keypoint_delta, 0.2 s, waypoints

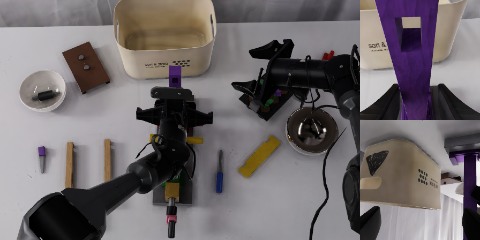R 151 804 532, -71 56 43, -47 9 -88, 84. L -8 853 487, 5 49 87, 100 1 -7, 37. Camera 968, 0 89 45, 100 0 0

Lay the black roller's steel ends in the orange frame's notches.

R502500500504498506498500499 L488464481487500501496495499
